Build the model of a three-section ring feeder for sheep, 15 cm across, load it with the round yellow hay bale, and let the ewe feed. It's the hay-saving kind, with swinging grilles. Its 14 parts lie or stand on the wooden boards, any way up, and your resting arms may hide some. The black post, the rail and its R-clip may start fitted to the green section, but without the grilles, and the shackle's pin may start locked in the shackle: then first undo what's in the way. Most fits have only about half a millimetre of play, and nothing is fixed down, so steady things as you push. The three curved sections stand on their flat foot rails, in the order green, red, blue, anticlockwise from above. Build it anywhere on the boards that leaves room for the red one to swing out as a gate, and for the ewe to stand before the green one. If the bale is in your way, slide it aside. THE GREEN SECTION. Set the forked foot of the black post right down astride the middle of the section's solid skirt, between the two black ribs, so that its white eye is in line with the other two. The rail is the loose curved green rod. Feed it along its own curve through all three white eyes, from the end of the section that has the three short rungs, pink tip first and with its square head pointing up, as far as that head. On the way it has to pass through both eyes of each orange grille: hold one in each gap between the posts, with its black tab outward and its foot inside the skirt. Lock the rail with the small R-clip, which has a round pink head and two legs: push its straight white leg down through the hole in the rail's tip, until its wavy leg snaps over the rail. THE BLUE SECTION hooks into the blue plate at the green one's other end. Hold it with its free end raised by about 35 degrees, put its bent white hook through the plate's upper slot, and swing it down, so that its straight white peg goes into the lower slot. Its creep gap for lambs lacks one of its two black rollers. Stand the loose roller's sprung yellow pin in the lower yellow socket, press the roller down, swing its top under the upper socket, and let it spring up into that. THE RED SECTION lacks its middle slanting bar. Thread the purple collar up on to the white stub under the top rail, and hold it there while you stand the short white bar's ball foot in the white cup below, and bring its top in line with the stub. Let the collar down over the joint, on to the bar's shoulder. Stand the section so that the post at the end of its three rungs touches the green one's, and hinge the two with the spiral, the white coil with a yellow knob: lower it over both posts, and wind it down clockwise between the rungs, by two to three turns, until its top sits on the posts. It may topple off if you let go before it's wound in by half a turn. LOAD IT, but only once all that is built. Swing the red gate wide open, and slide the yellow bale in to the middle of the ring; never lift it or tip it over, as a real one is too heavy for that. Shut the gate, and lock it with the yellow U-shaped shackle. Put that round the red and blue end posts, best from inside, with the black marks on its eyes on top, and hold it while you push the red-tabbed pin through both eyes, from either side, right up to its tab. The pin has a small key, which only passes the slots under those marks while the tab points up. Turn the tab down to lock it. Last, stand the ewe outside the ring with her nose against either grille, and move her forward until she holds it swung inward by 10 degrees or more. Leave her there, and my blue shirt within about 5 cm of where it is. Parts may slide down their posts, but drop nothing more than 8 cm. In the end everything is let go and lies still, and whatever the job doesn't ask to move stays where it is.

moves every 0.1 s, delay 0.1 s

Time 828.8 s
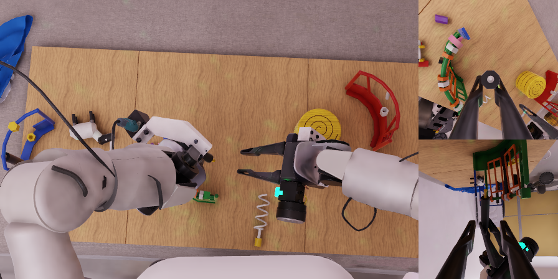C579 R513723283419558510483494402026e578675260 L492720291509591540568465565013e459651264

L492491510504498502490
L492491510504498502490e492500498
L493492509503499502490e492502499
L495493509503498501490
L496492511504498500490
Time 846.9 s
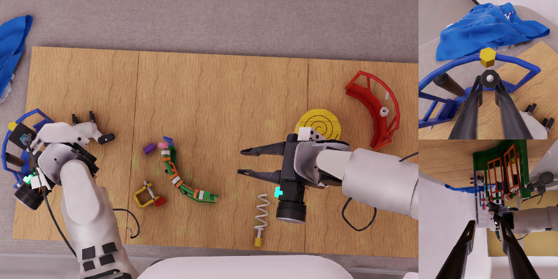C579 R513723283419558510483494402026e578675260 L425735298431553550558500581014e466713233

L498503501
L498502501
L498502501
L499502502
L499502502e504499504
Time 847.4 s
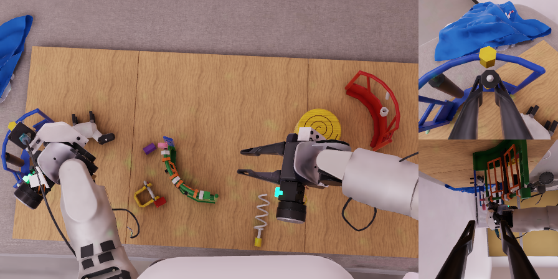C579 R513723283419558510483494402026e578675260 L424737298431553550558500581014e466712234

L498502501
L499503501
L500502501
hold
hold
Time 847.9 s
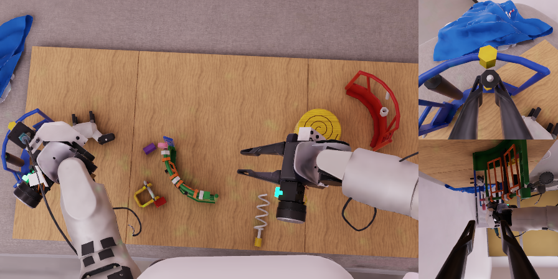C579 R513723283419558510483494402026e578675260 L424738298431552550558500581014e467712235

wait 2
L500501500501500499490
L500503500501500498490
L500504499
L500502499
hold
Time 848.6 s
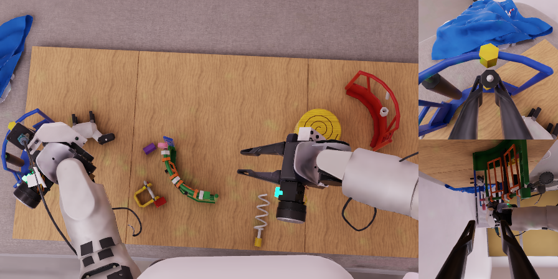C579 R513723283419558510483494402026e578675260 L423738298432553550558498581014e467712235

hold
hold
hold
hold
L501501500500500499490
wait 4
L500502500
L500504500499500499490
L499505501498500498490
L499505501
L499503501
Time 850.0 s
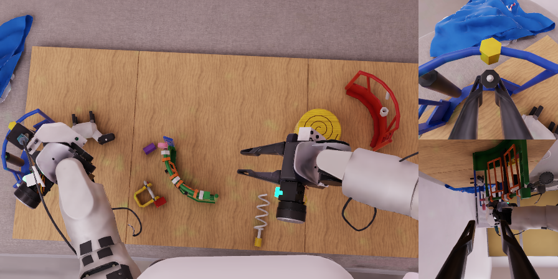C579 R513723283419558510483494402026e578675260 L423740298433555549558498581014e466712235

L499502501499500499490
L498502502499500498490
L499502501
L499501501498500498490
L498502502497500497490
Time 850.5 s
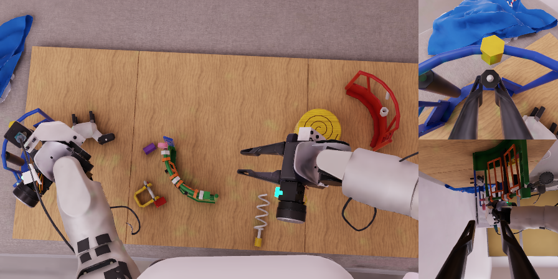C579 R513723283419558510483494402026e578675260 L423742299434558548558498581014e466711236

L498502502498500497490
L498501501498500497490
L498501501497500496490
L498501501497500496490
L498501501497500496490
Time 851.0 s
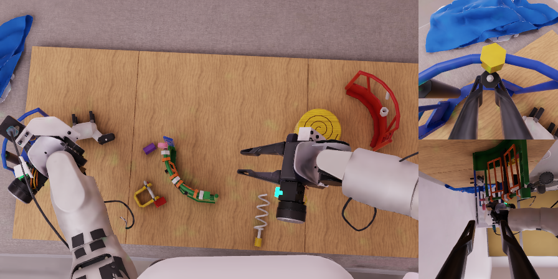C579 R513723283419558510483494402026e578675260 L422742299438564546558498582014e464710238

L498501501497500496490
L498501501497500497490
L498501501497500497490
L498501501497500496490
L498501501497500497490
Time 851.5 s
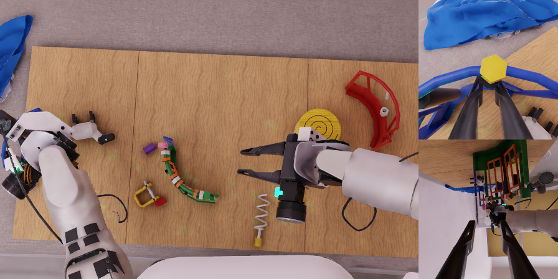C579 R513723283419558510483494402026e578675260 L421742300442569543558498582014e462709240

hold
hold
hold
hold
L500499500
L500497500
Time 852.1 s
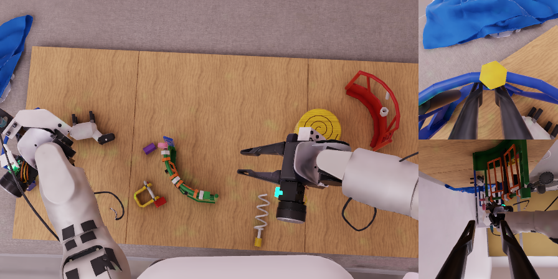C579 R513723283419558510483494402026e578675260 L421742300443571541558498582014e461709241

L500496501
L501496501501501500490
L501497501
hold
hold
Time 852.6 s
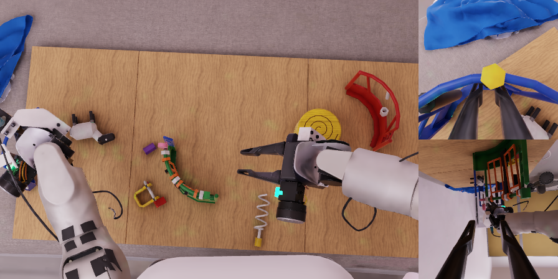C579 R513723283419558510483494402026e578675260 L421741300444571542558498581014e461709241

hold
L501499501500500500515
L500499501500500500515
L500499500500500500512
hold
hold
